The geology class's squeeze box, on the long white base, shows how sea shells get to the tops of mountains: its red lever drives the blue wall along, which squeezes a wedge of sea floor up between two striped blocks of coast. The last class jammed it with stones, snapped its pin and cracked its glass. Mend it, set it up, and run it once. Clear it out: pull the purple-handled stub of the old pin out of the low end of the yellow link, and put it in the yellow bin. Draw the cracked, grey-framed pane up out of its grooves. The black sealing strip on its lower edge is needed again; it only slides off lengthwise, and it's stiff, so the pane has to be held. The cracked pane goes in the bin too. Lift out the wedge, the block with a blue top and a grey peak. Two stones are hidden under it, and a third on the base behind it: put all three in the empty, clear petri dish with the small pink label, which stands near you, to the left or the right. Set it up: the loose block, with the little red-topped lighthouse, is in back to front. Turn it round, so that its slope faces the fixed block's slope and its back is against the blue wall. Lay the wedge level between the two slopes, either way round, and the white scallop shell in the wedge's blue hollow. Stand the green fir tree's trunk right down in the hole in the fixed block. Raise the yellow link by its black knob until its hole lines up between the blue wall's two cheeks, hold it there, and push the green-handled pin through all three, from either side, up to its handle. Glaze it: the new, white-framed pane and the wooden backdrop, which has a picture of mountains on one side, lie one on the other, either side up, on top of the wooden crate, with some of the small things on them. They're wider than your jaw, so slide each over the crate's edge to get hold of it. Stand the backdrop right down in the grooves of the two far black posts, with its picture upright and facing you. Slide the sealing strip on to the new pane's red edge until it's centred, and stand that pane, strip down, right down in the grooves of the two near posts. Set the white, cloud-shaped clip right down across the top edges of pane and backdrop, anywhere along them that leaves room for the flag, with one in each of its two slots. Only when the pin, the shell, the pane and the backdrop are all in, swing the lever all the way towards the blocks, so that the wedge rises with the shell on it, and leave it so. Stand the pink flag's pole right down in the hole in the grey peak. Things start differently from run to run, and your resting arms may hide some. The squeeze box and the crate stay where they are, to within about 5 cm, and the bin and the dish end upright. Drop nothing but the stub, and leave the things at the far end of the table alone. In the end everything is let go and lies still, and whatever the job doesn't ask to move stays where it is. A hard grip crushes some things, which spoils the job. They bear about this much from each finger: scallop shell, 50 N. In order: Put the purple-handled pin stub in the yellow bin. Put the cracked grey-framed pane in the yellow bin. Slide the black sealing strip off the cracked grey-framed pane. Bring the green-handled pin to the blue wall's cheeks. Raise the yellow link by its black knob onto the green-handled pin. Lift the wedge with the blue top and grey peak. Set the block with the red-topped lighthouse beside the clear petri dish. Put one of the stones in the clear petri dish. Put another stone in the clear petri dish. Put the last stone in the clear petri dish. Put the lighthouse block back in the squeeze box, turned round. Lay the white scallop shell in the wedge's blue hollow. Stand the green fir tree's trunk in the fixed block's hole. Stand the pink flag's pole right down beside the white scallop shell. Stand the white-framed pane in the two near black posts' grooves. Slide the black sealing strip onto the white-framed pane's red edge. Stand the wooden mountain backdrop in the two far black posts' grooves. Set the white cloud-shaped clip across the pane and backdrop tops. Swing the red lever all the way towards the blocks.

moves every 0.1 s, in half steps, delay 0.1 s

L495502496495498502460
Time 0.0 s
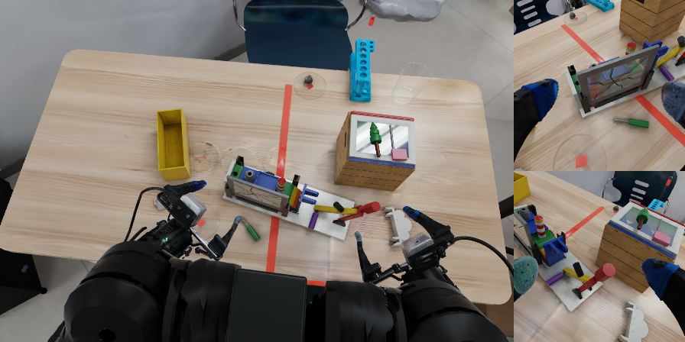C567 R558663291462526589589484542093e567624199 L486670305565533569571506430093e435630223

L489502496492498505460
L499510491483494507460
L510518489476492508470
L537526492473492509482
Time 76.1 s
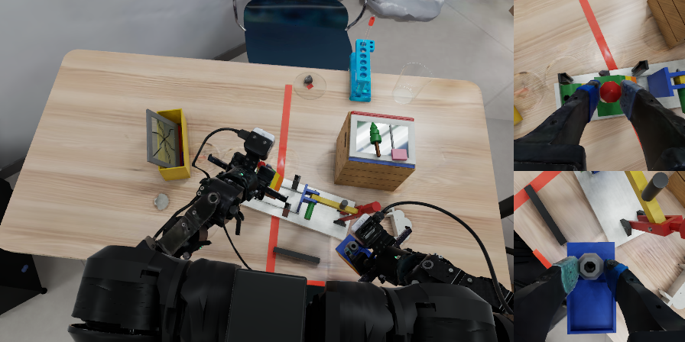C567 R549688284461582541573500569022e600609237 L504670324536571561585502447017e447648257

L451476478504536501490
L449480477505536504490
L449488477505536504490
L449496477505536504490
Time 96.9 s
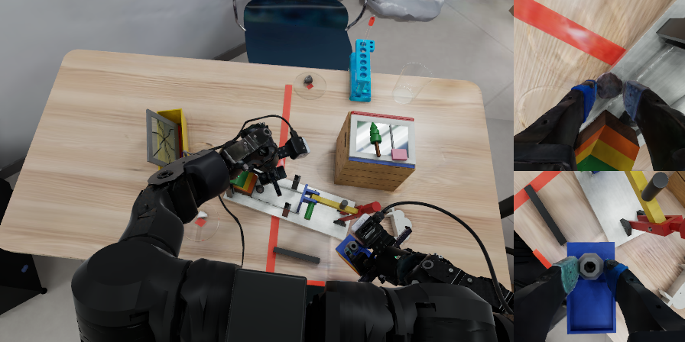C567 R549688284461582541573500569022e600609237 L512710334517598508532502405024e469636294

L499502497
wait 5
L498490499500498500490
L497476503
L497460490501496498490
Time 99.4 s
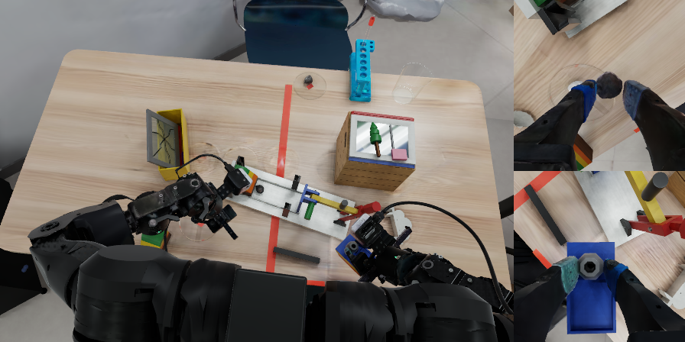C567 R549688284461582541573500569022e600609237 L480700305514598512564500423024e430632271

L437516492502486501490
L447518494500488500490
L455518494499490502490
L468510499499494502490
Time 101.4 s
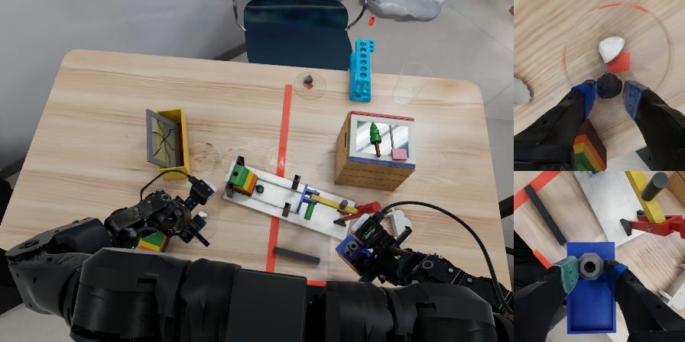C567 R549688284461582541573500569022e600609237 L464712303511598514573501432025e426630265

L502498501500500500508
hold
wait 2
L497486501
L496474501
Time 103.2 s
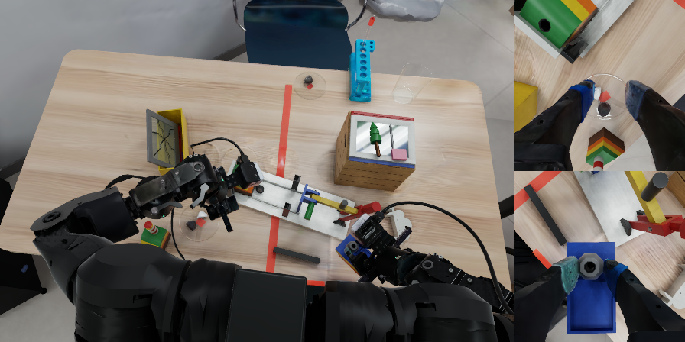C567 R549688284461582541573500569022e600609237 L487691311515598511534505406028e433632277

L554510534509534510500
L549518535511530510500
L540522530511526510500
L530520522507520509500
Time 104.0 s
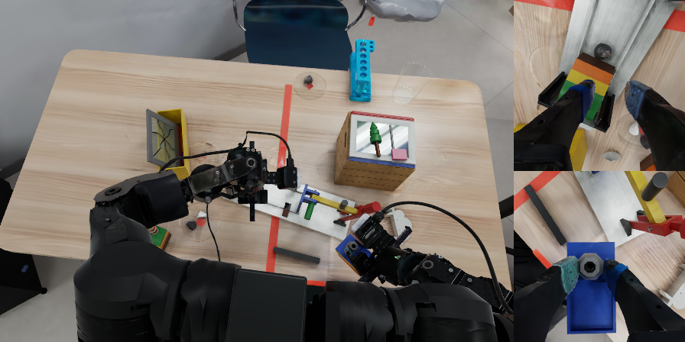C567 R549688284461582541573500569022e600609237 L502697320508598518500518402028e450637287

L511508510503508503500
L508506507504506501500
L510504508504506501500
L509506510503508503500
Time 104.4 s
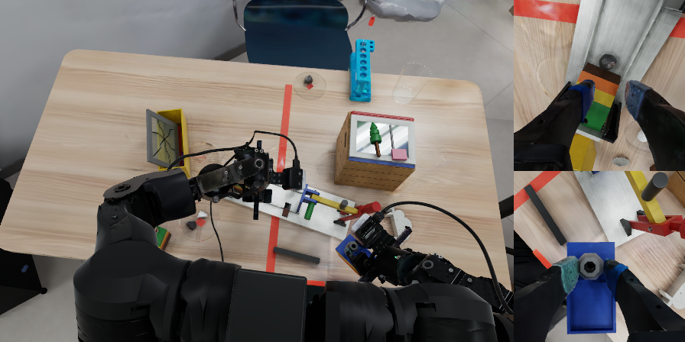C567 R549688284461582541573500569022e600609237 L505699322507598520495521402028e453637288

L512506509503508503500e518508498
L507504505e512510496
L504502499
L499504497
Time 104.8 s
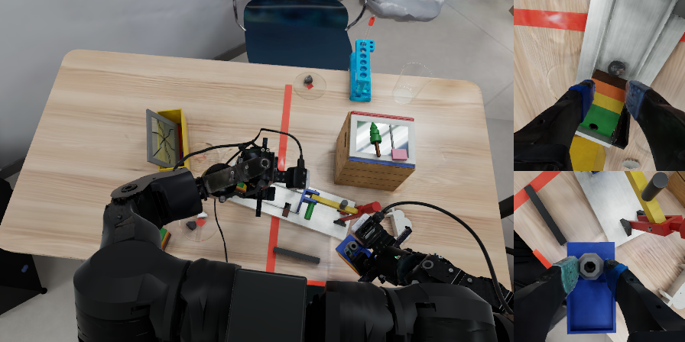C567 R549688284461582541573500569022e600609237 L507699324507597523490523403028e455638289

hold
hold
L499504497499506502500
L495508496499512502500
L497518497501520504500
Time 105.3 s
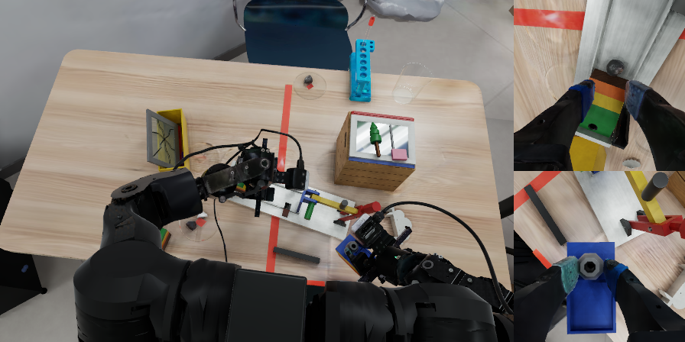C567 R549688284461582541573500569022e600609237 L506699323507597522488523403028e455638289

L497528497500526506500
L494532500500518506500
L497528501499508502500
L499522502
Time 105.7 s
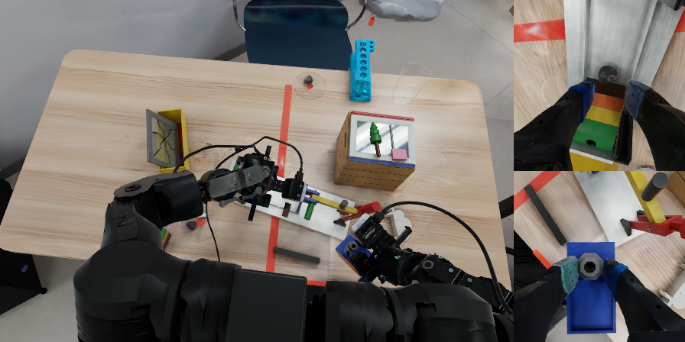C567 R549688284461582541573500569022e600609237 L506705322507598520475521406028e456638289

L497520501499504502500
L500516500
L499516502e510510491
L501514504e510512491
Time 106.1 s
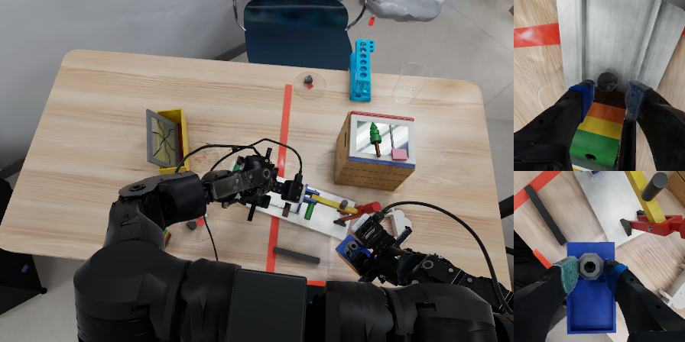C567 R549688284461582541573500569022e600609237 L506708323506598521472522406028e457639289

L503518499
L502512501
L500506500500500500473
L500502500500500500473
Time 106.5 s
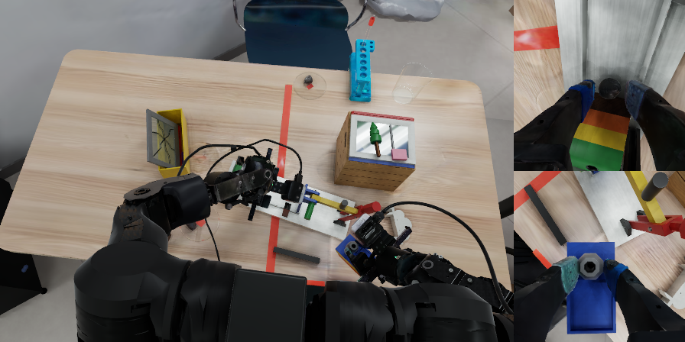C567 R549688284461582541573500569022e600609237 L506711324507598521472522406024e459640288

L501502498500500500481
L500502500500500500481
L501502498500500500481
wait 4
L497488501
L497474503
L496452501501496498490
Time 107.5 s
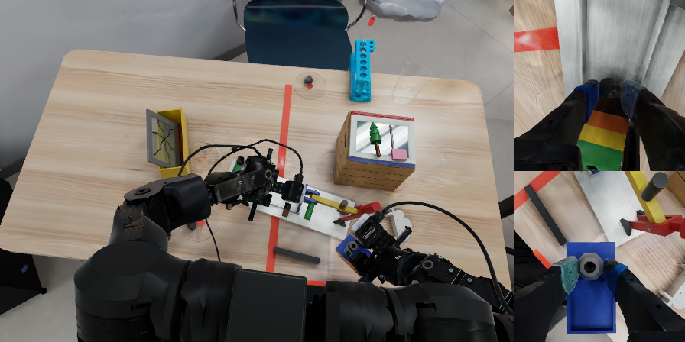C567 R549688284461582541573500569022e600609237 L507710323507598520472521406020e458640287

L485440501503488499490
L478436496503478497490
L473438492504470495490
L462446486504466495490
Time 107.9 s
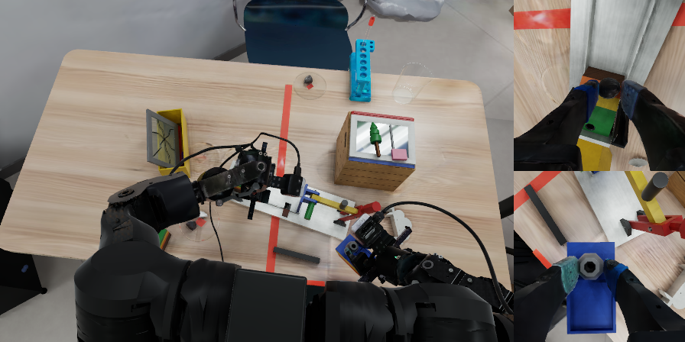C567 R549688284461582541573500569022e600609237 L503699322505598521483521404020e453639286

L459452483505464493490e453484489
L456466480502462494490e455482490
L454476479503464499490
L455486477502462501490
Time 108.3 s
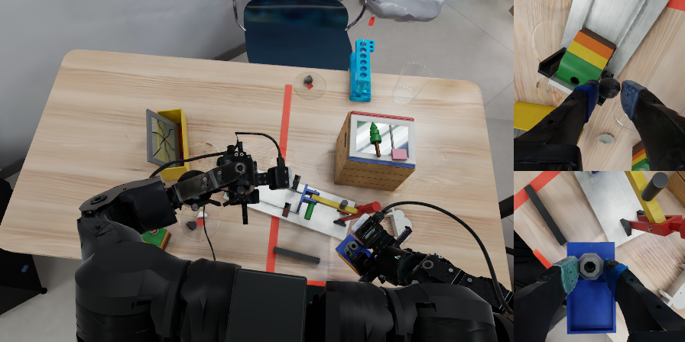C567 R549688284461582541573500569022e600609237 L495692318503597523511523403020e444637283

L453496472500462500490
L449508471499462502490
L450518469499462502490e469488480
L450530467497464503490e473488482
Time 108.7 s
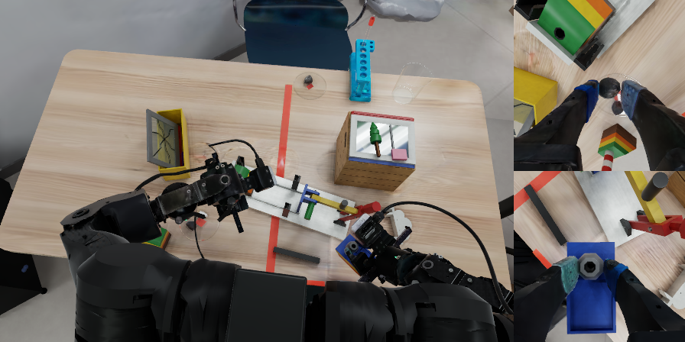C567 R549688284461582541573500569022e600609237 L486693312497597523537522410020e439637278

L450538467496466505490
L466528477499476504490
L467532480499480504490
L470534483499480502490
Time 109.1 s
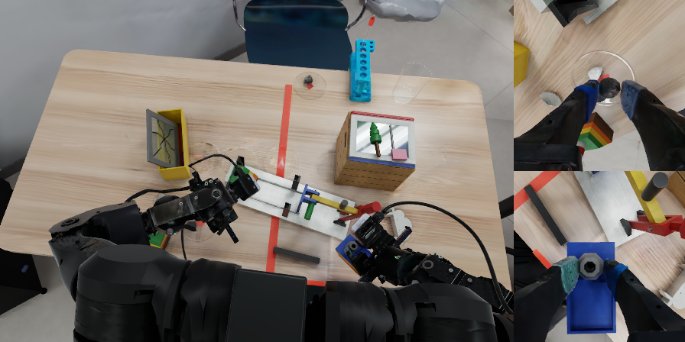C567 R549688284461582541573500569022e600609237 L479699306491598519555521419020e435637274

L469534480498482506490
L480528491499488504490
L491524497499494502490
L494522498
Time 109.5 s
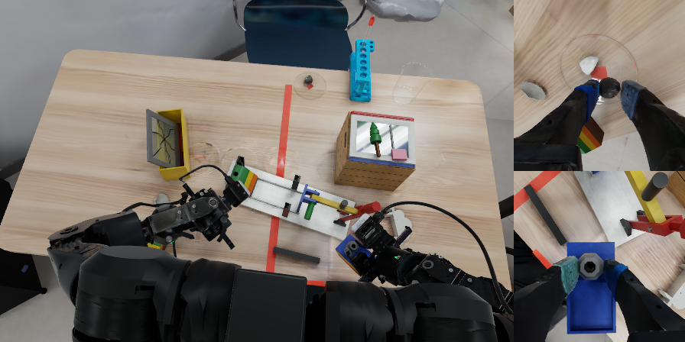C567 R549688284461582541573500569022e600609237 L473706303487598517562522425020e435638271

L500516500
L497514497500498500490
L498510499
L500510500
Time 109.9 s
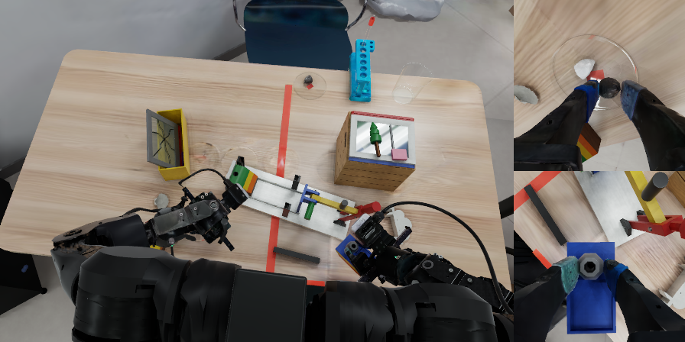C567 R549688284461582541573500569022e600609237 L473710303486598517563521426020e436639270

L501510503
L499512502
L499508502
hold
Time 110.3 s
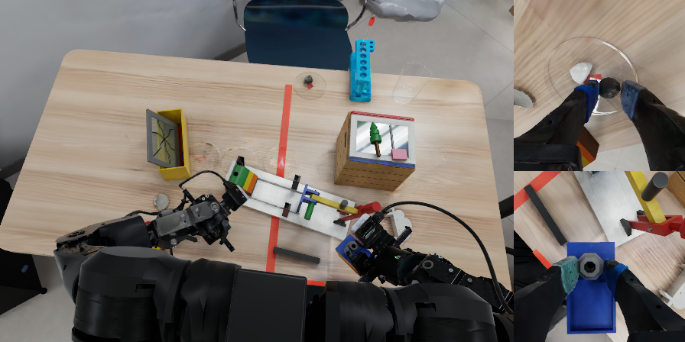C567 R549688284461582541573500569022e600609237 L473712303486598517564521426020e436639270

hold
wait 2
L501498503500500500514
L501498503500500500509
L501498503500500500506
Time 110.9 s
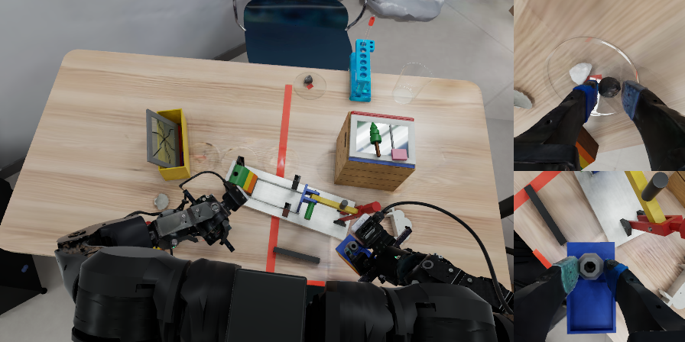C567 R549688284461582541573500569022e600609237 L473712303486598517564522426025e437640270

hold
hold
hold
L500486500
L500472500502498501500
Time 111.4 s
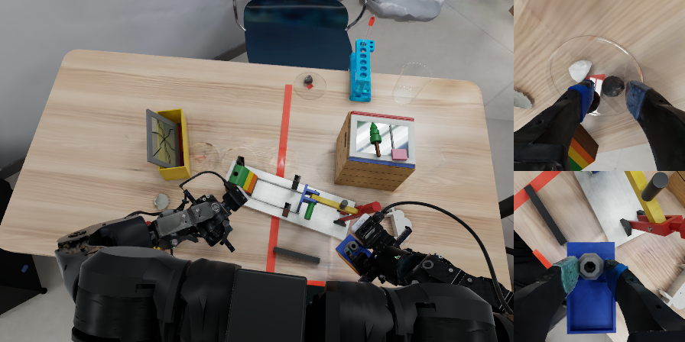C567 R549688284461582541573500569022e600609237 L473712302486598516563521426029e436639270

L498452495503494497500
L490438492501490496500
L474432489503482492509
L465430485506476489509
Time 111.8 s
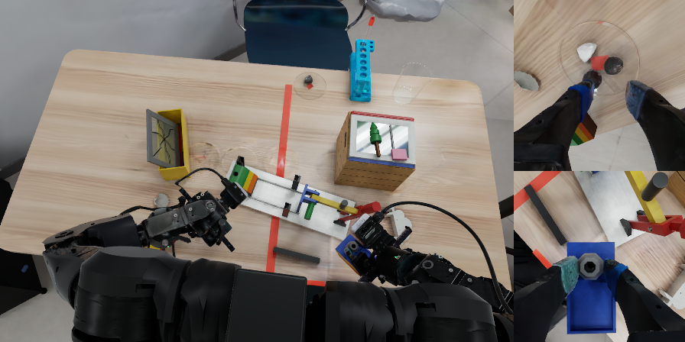C567 R549688284461582541573500569022e600609237 L473702301488598516568520429031e432636269

L450432484507470488506
L449436482507468486500
L443436486509466486500
L443436481507466486500
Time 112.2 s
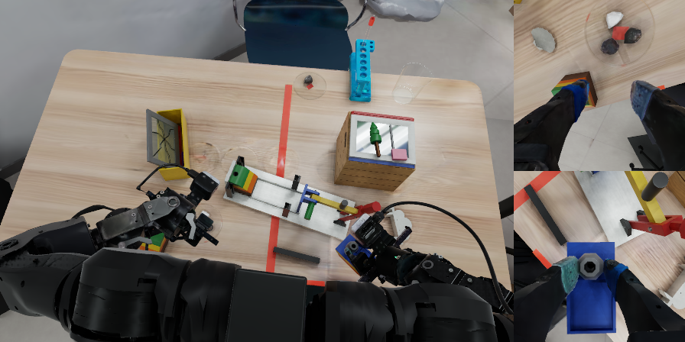C567 R549688284461582541573500569022e600609237 L464689298495598518584514447038e421623263

L443450486506468489500
L447468489505474493500
L458482491504482495500
L463494495503486497500
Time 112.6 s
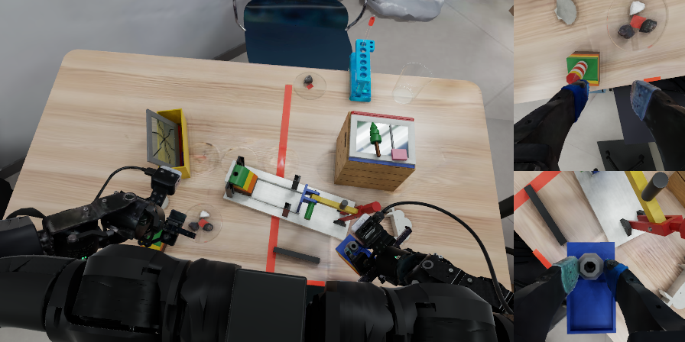C567 R549688284461582541573500569022e600609237 L454680295501598521594506467038e415603259

L468502495501486496500
L468506495500488500500
L472506496500490500500
L478506496501490498500
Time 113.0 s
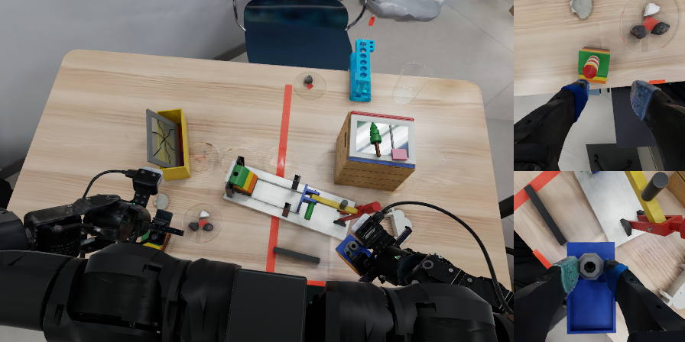C567 R549688284461582541573500569022e600609237 L450680295503597523597503476038e415594260

L480504497499492502500
L482504498500494500500
L480504501503492499500
L481500510505492498500
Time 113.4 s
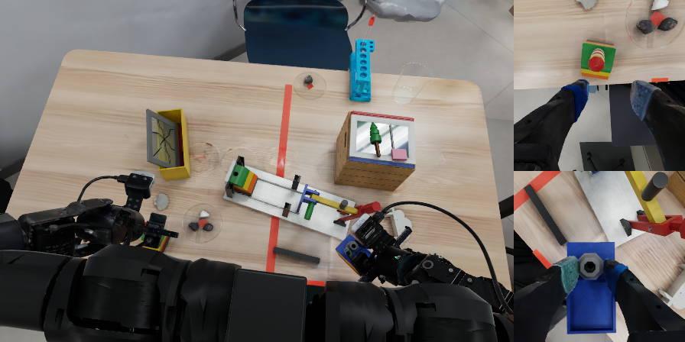C567 R549688284461582541573500569022e600609237 L447682293503598522598501481038e415593259

L490496511504496499500
L492496510
L494496506
L493498502
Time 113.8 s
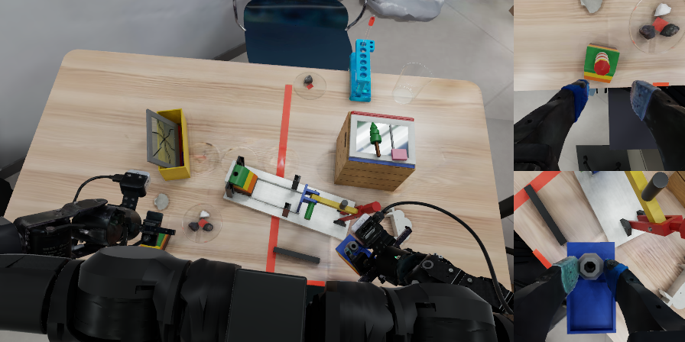C567 R549688284461582541573500569022e600609237 L446682294504597524598500483038e414593257

L493498502
L493498502
L494500500
hold
hold
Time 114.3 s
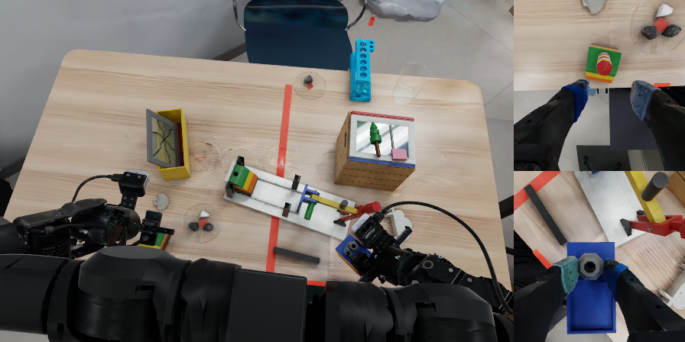C567 R549688284461582541573500569022e600609237 L445682294504597524599500483038e414593257

hold
hold
L499512502
L499522504
L500530506501498498500
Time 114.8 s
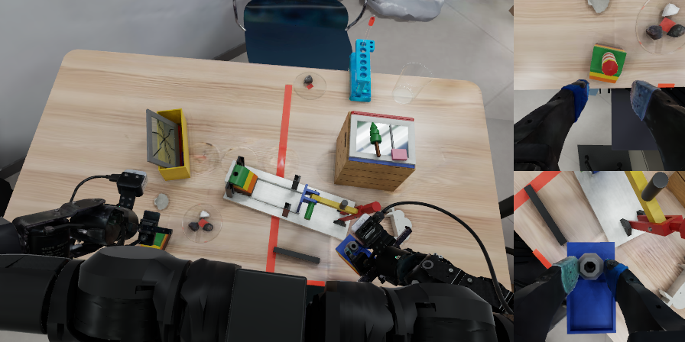C567 R549688284461582541573500569022e600609237 L444683295502597524599502484038e414593258

L502532507
L501530503
L504524501
L504520501
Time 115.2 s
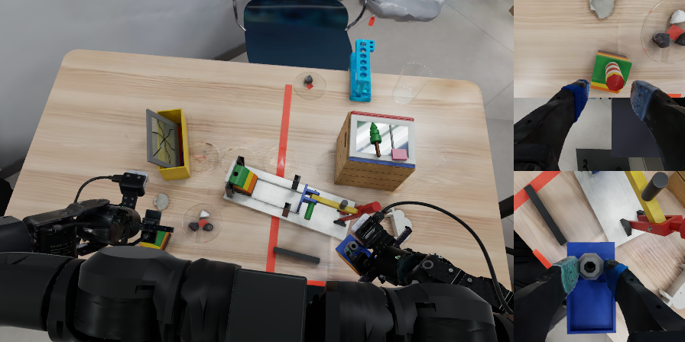C567 R549688284461582541573500569022e600609237 L443688297502597525599502485038e414598259

L504512499
L504512499
L504516499
L506518500
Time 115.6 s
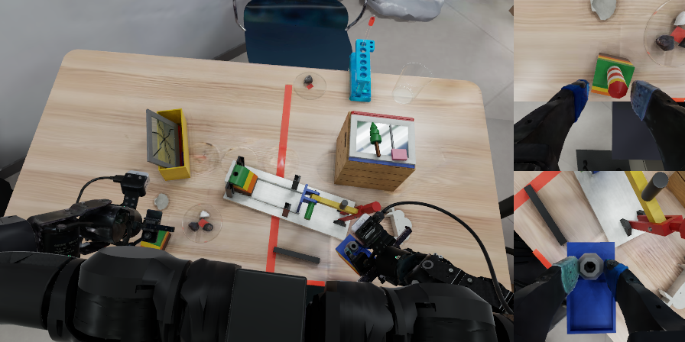C567 R549688284461582541573500569022e600609237 L443690298502597525599502485038e414600260

L504516499
L505510498498500499462
L506506496498500499462
L506504496501500498477
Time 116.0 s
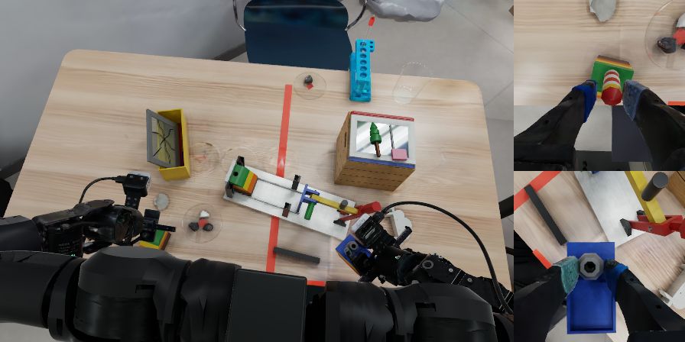C567 R549688284461582541573500569022e600609237 L443692298502597525599502485020e415602261

L505502498501500498483
L503502497498500499484
L503502497498500499484
L503502497
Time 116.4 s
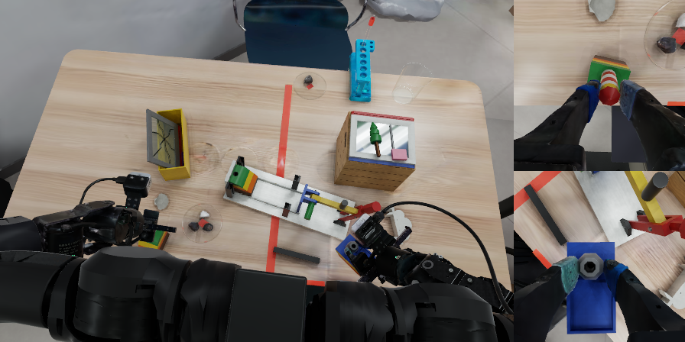C567 R549688284461582541573500569022e600609237 L443692298503597526599501485017e415602260

L503502497
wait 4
L501486503
L501474503
L510458508502508501490
L513448517508514503490
L534454523508524501490
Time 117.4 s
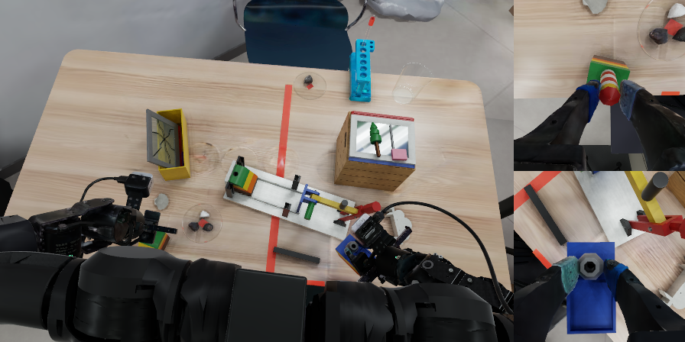C567 R549688284461582541573500569022e600609237 L445688296503597523598501482017e414600260

L547464523506532500490
L556470527509536499490
L563472527510540497490
L561472524507540498490
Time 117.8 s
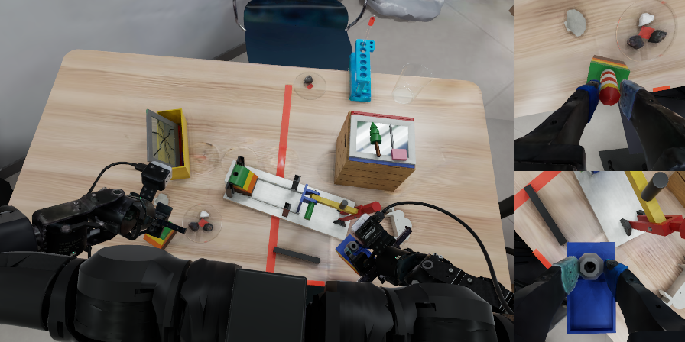C567 R549688284461582541573500569022e600609237 L453682300507597525592504460017e415601260

L558472527506538500490
L560472528507538498490
L558472527509538499490
L556472527509538499490
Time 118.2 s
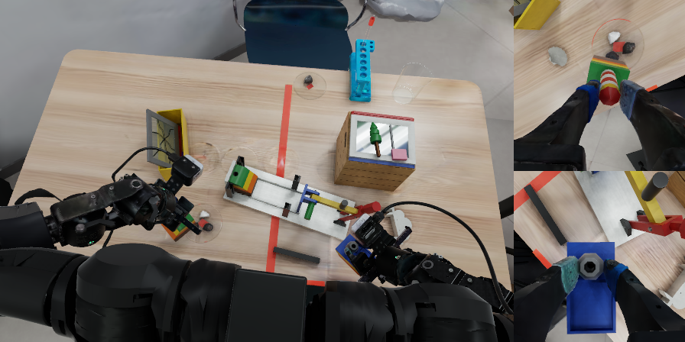C567 R549688284461582541573500569022e600609237 L465678303513596524577505437017e416607264

L559470526509540499490
L558470527508540501490e520546526
L556472529508538501490e523546530
L557478525507536498490
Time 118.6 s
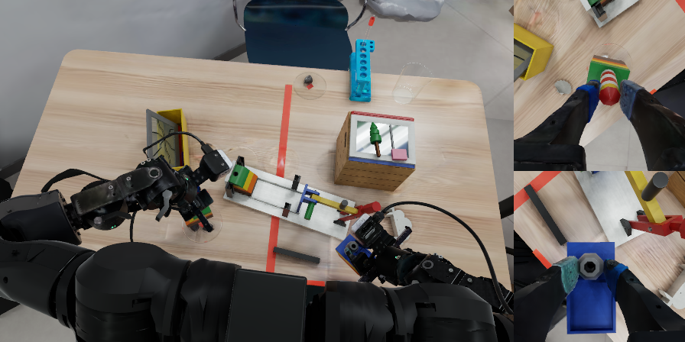C567 R549688284461582541573500569022e600609237 L476673307519596523556508418017e419615270

L553480519504538501490
L561482526508538501490
L565488526508538501490
L570494525506536500490
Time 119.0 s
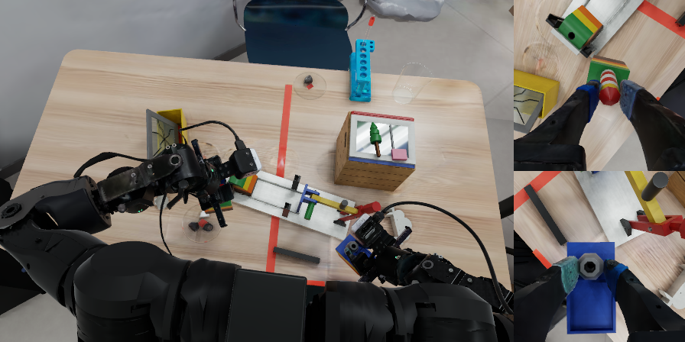C567 R549688284461582541573500569022e600609237 L489670310524595519531510406017e426622278

L569498527506536500490
L544498520506522502490e530496541
L544498520506522502490e532490541
L558500523506530502490
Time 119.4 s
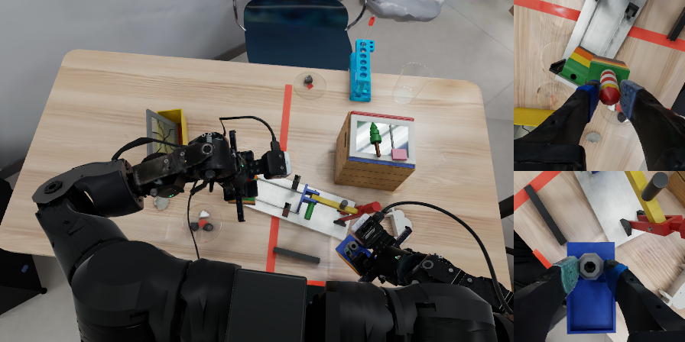C567 R549688284461582541573500569022e600609237 L500671312527595515510513401017e435626287

L549498518504522499490
L543504518504520499490
L549512522506526500490
L548528515504522499490
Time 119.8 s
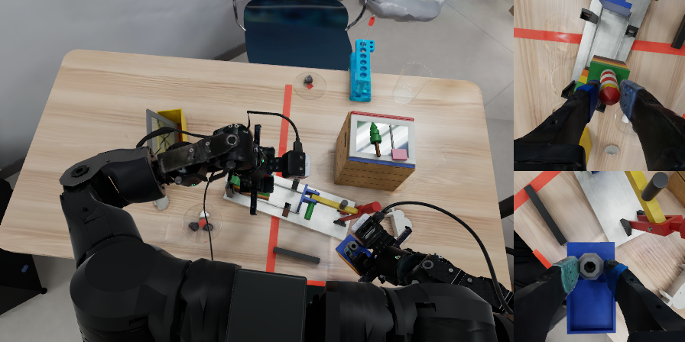C567 R549688284461582541573500569022e600609237 L510672315528595512492515401017e443626293

L528538510503512499490
L511534506
L506530500
L506526500
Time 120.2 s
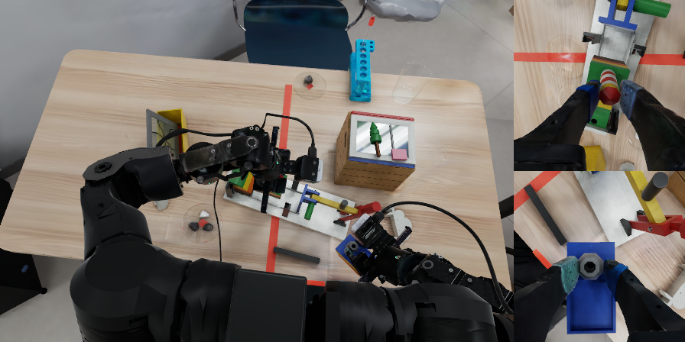C567 R549688284461582541573500569022e600609237 L516678317530595512485517403017e449629294

L504524501
L504520499e509520488
L504516501e507520486
L502510501
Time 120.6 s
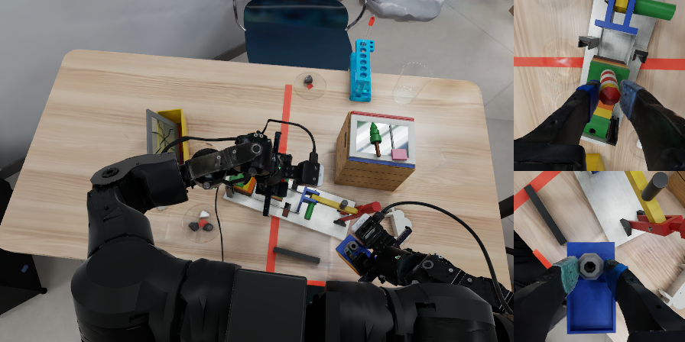C567 R549688284461582541573500569022e600609237 L517683317530595512484517403017e450631293

L501508503
L503510503
L506512502
L503508503
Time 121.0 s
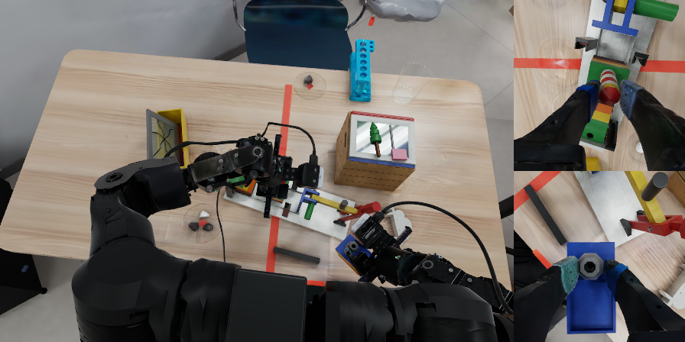C567 R549688284461582541573500569022e600609237 L517685317530595512485517403017e451633292

hold
hold
hold
hold
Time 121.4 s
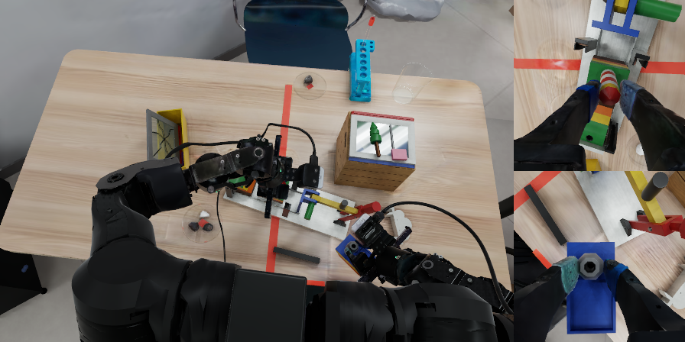C567 R549688284461582541573500569022e600609237 L517686317530595512485517403017e451634292

hold
hold
L498502499
L498504499
